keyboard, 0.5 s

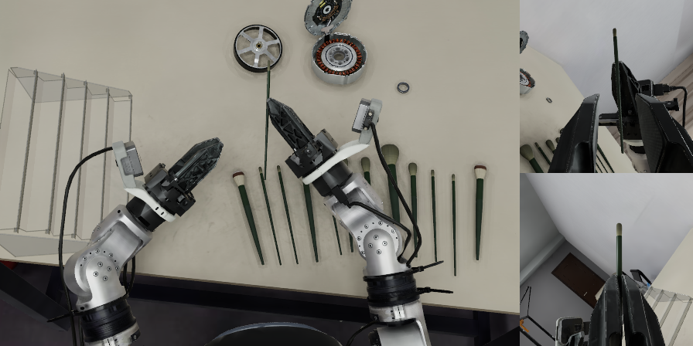R 4 631 404, -62 -37 69, 20 77 60, 4. L -73 654 358, 72 -29 63, 27 -72 -64, 27. Camera 849, -2 90 44, 100 2 0

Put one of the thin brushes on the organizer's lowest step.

R> a12 r7 w1 i1 q1 j3 x4 L> d2 r3 e1 l2 x1
